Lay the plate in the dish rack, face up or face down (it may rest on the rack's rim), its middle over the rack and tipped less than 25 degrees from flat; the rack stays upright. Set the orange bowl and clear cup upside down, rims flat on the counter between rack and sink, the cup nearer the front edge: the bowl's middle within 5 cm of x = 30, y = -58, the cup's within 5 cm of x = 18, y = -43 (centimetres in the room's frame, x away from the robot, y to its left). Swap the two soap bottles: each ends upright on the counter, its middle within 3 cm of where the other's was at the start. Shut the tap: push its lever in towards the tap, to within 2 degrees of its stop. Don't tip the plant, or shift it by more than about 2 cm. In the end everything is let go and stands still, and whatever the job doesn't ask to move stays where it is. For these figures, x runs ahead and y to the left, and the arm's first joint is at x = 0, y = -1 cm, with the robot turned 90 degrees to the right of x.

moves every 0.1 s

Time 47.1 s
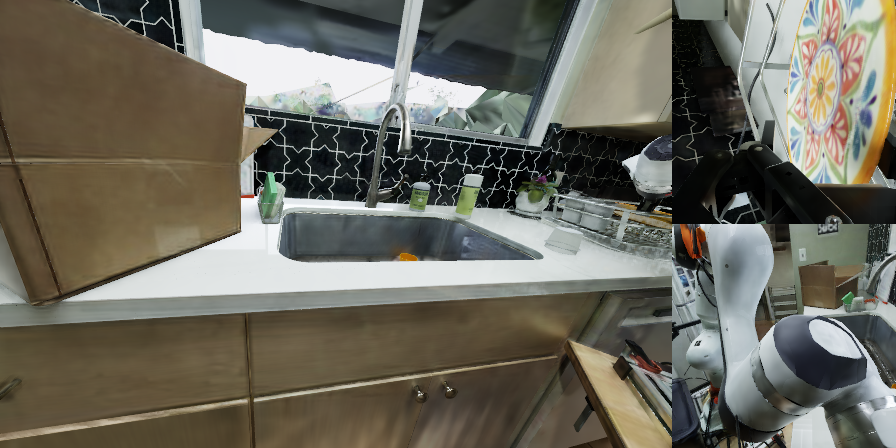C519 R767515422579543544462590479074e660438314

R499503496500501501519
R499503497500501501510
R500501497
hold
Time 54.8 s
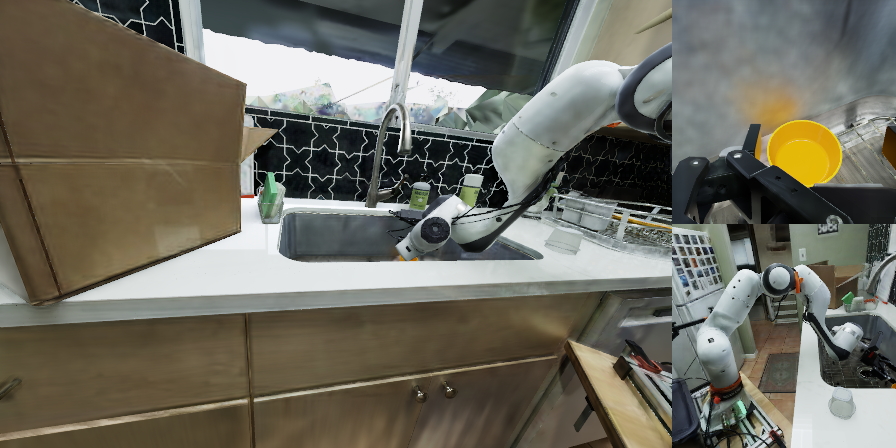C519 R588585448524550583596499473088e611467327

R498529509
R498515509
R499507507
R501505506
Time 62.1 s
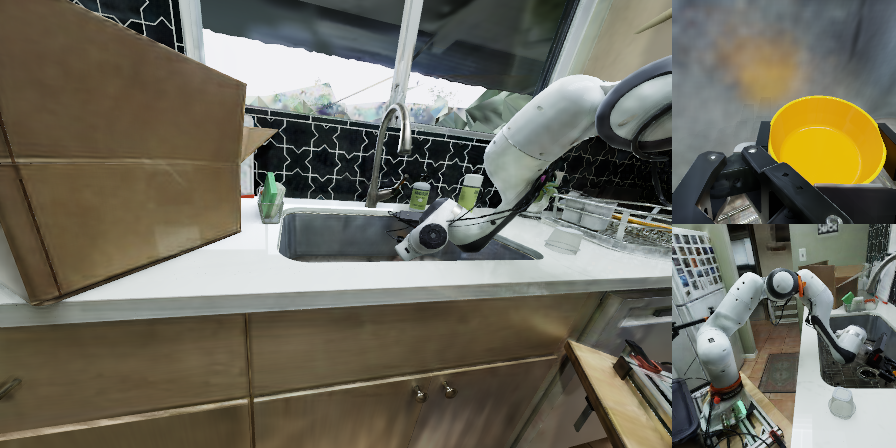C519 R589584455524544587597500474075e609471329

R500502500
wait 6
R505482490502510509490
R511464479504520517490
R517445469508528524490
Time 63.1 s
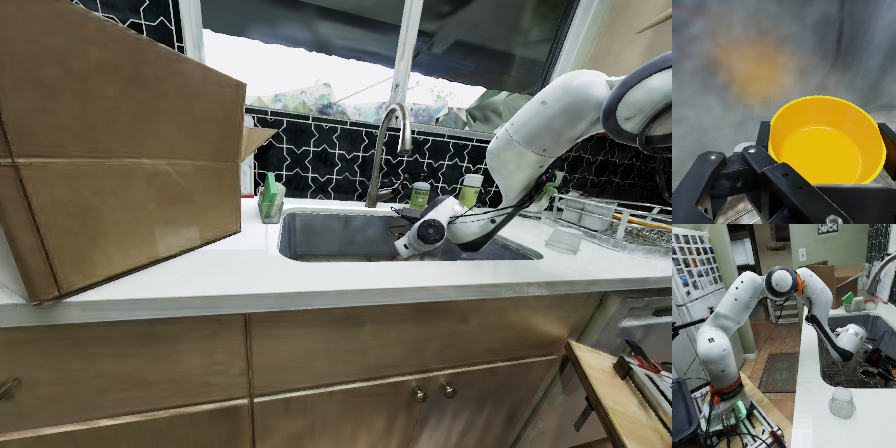C519 R591580453529545584593508464075e610468327

R520432461510532527490
R523429456513534528490
R526431453514535528490
R530437456516536528490
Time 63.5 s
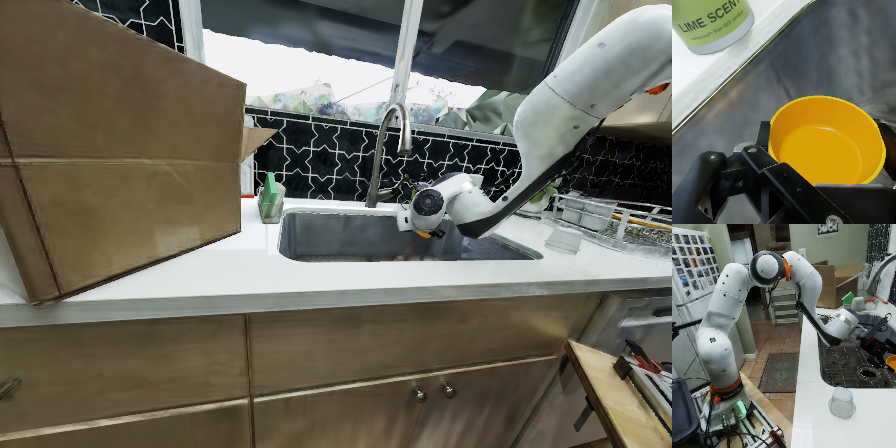C519 R595561444543547578570537439075e615455319

R533443460519536529490
R536450468523536530490
R539456475526537530490
R541461481530537530490
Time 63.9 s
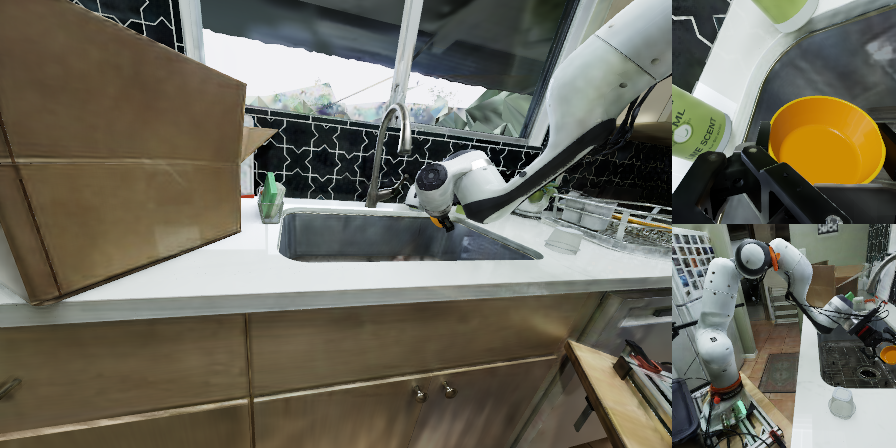C519 R604547436555547569531566431075e621446312

R542464486532537530490
R541465489535537529490
R541464490536536528490
R540463490538536527490
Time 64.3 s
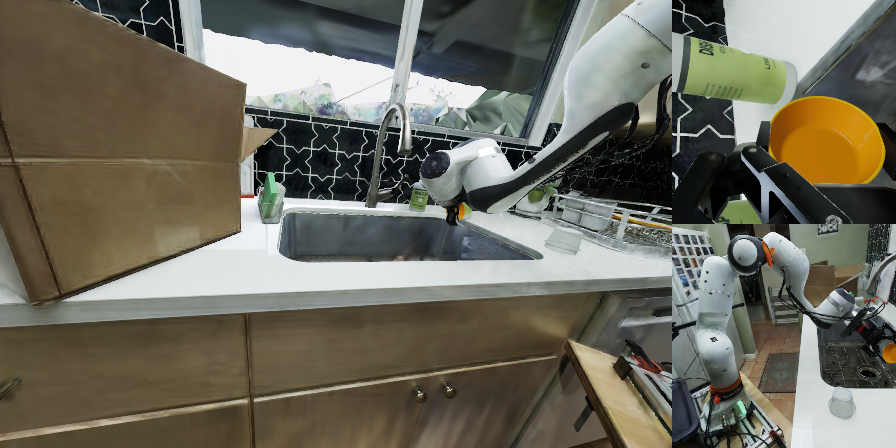C519 R616538434565544562485587453075e625443309

R540463490539535526490
R540464490540535525490
R541465491541535524490
R544471493542534522490
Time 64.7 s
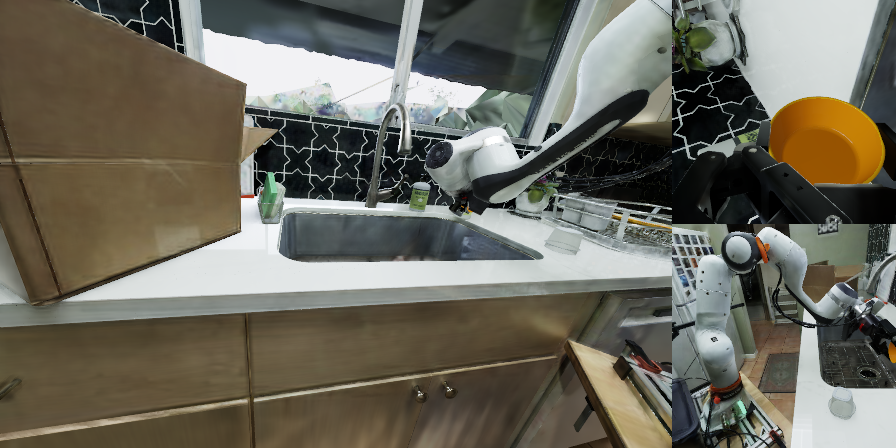C519 R628530432574541553453588498075e628441307

R546476495543534521490
R550486498545533519490
R553493500546533517490
R557499502547532515490
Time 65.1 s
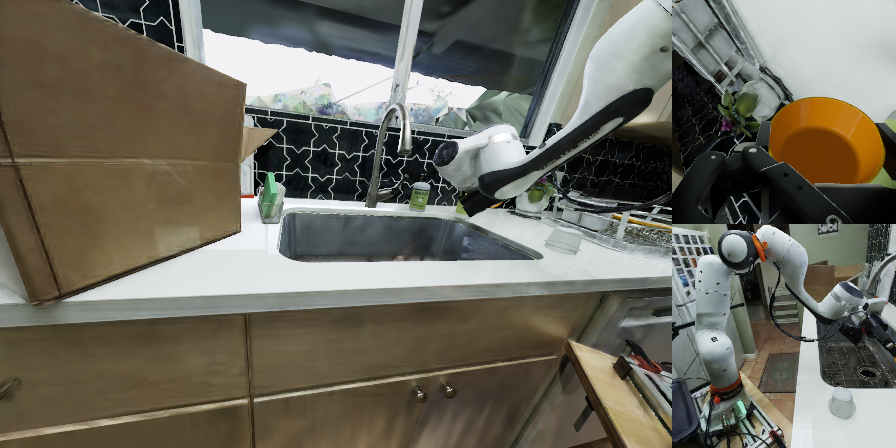C519 R643526432581538544443566549075e629441308

R560505505548532513490
R560509506548530511490
R559511507547529509490
R552513509542525505490
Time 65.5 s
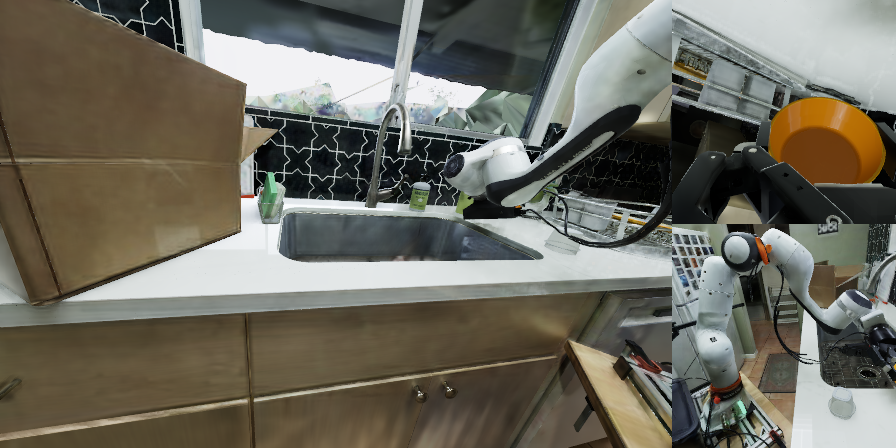C519 R661530432588533534456528585075e628443312

R546514510536521503490
R537517513527515500490
R530521514520510498490
R522523515513505497490
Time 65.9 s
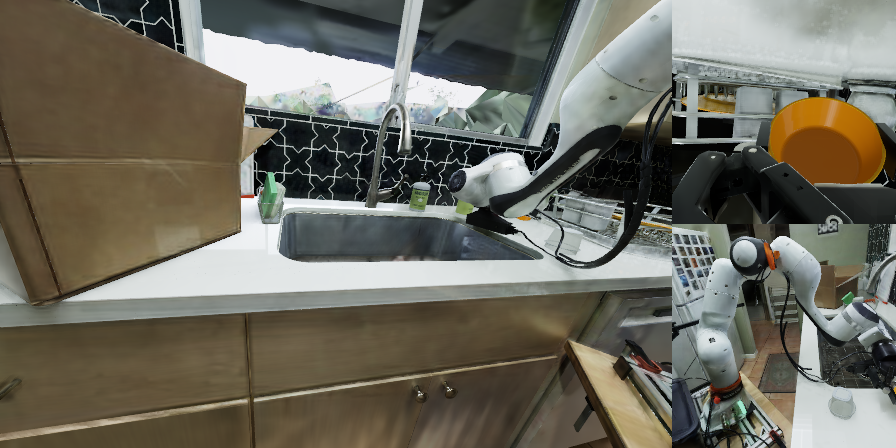C519 R673537432592528528470505595075e626448318

R517525515509503496490
R511522515506501497490
R508519515505500497490
R503514514504500499490
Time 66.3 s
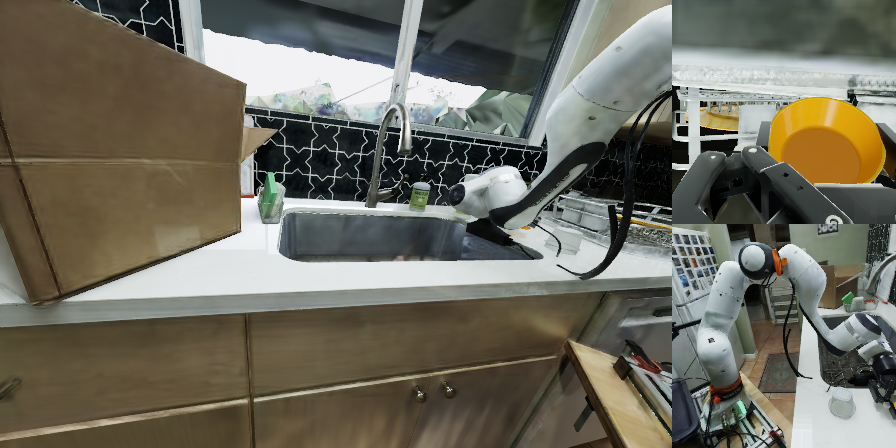C519 R676544432593526527472503596075e623452322

R499510512503500500490
R496508511502500502490
R493508509502500504490
R491510508501500506490
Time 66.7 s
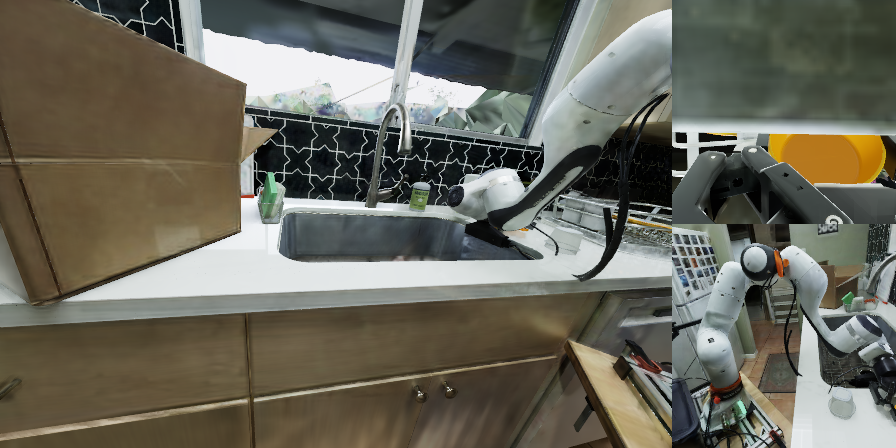C519 R676546433593527527472502596075e623453323

R490512506500500507490
R491511506500499507490
R492511505499499505490
R494510505499499504490
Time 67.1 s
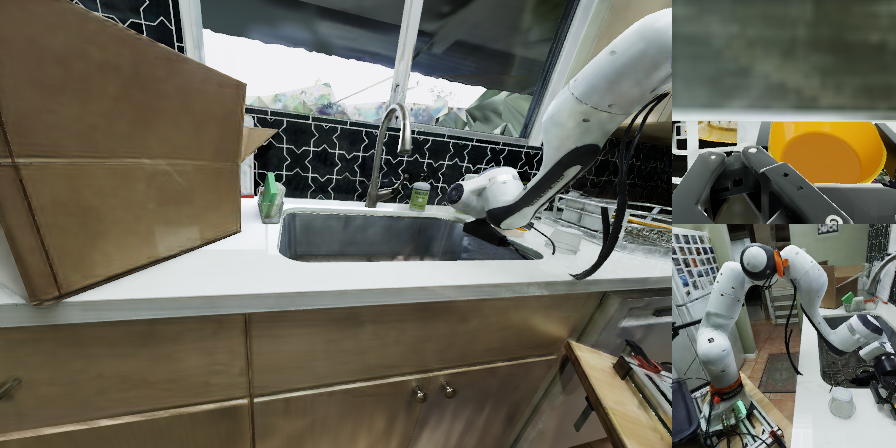C519 R675546434592530527472500596075e623453323

R495509504499499503490
R495509504499499503490
R495509504499499503490
R496508504499499503490
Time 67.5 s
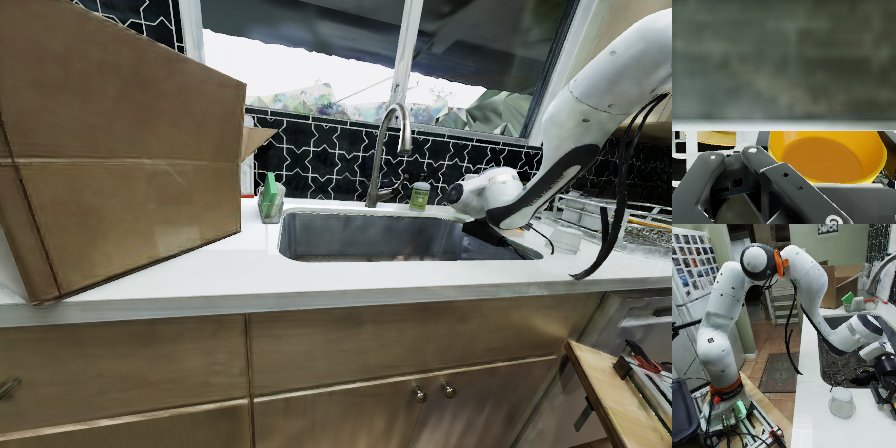C519 R674547434591531527472500596075e623453323

R497506503
R499503502
hold
hold
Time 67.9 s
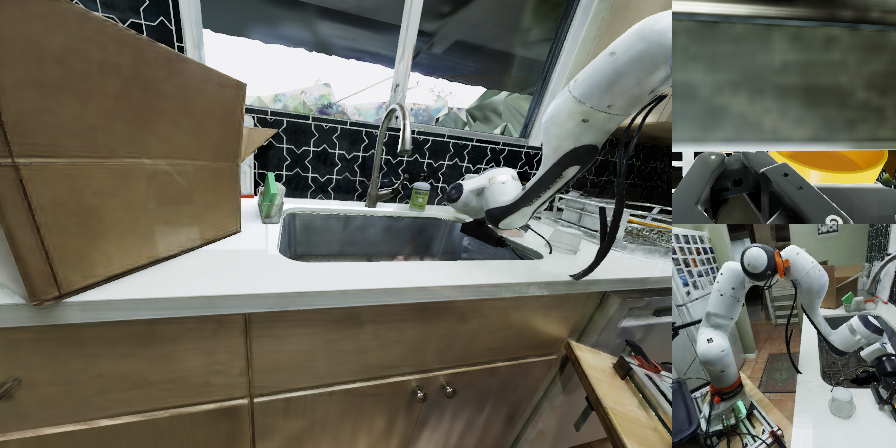C519 R673549435590533527471500596075e624453323

R501498500
R501498500
R501498500
R501498500
R501498500
R501498500
R501498500
R501498500
R501498500500500499514
R501498500500500499514
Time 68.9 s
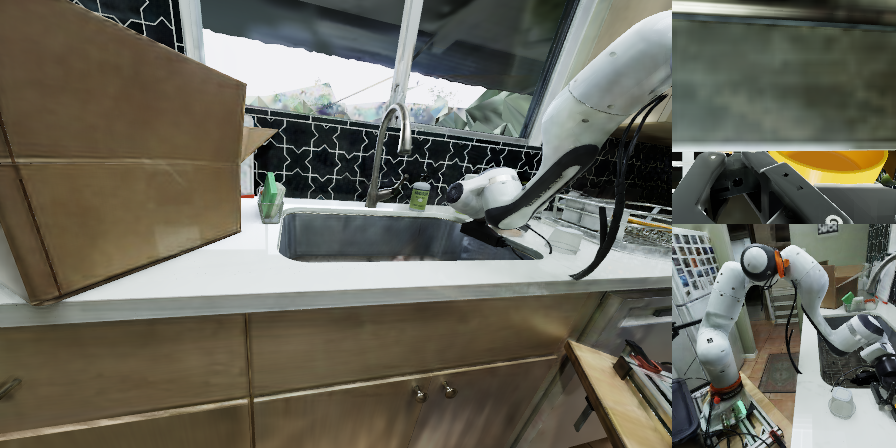C519 R673549435590533527471500596078e624453323

R501498500500500499514
R501498500500500499508
R501498500
R501498500
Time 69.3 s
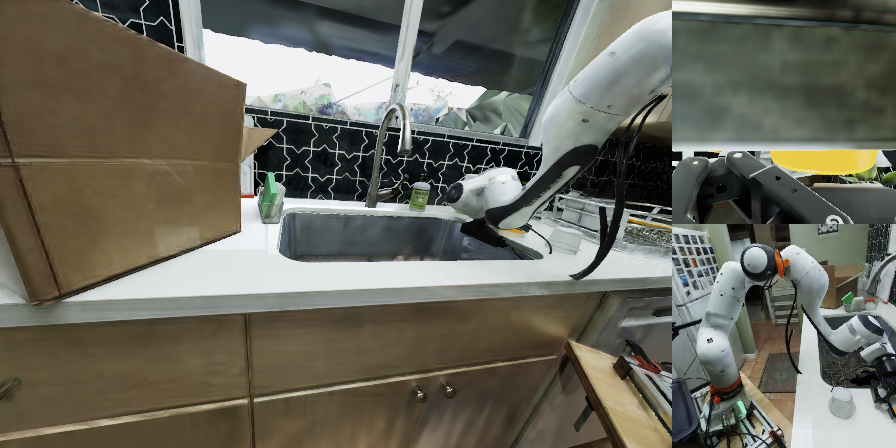C519 R673549435590533527471500596088e624453323

R501498500
R501498500
R501498500
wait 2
R497485499
R493472498
R489456497500499501500
R486445495500498502500
R485441493497494509500
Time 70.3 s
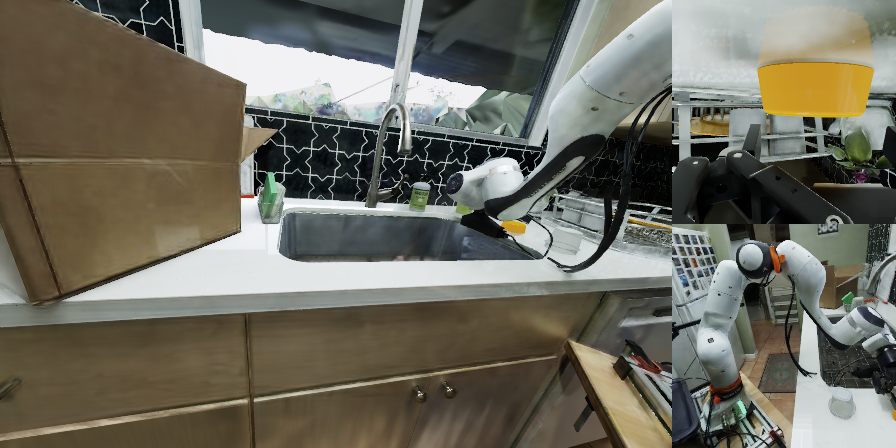C519 R671539436590533528470500595088e626449320

R486442491495490514500
R488450489491484523500
R488459487487478530500
R489471486484472533500
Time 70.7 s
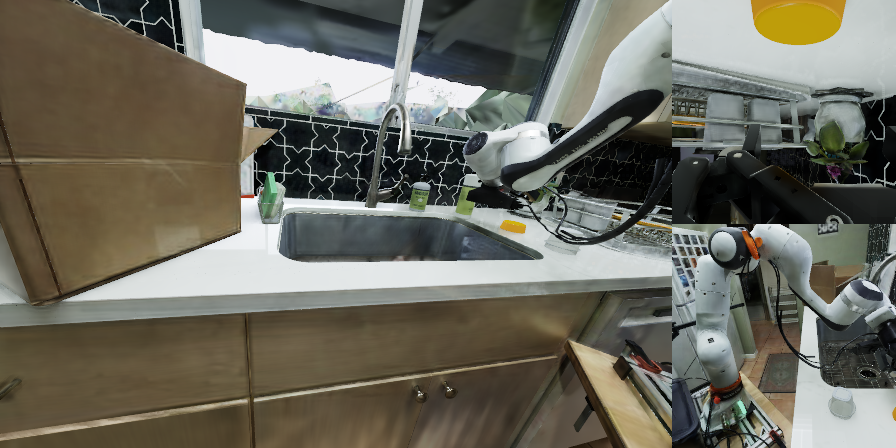C519 R667524437578551537456502590088e638438309

R489477485482469534500
R488484485483466528500
R485489487485465522500
R482495489488464516500
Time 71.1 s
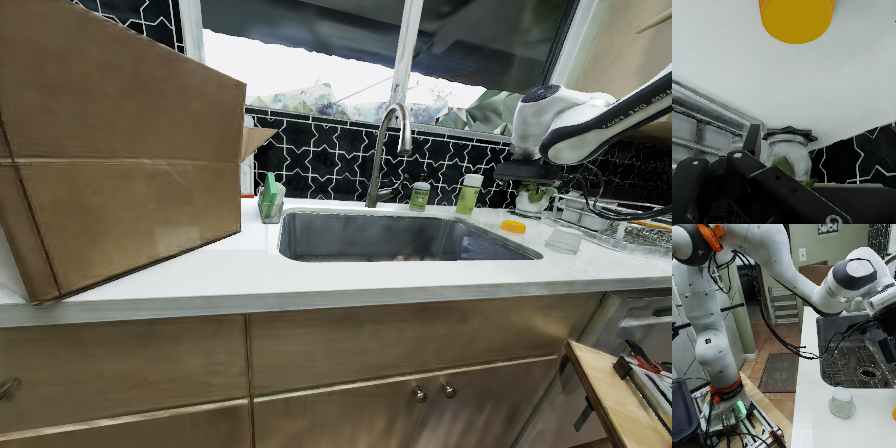C519 R666517437548575545429502571088e653431297

R481499492490463511500
R482501494491464508500
R483501495492464506500
R485500496494465505500
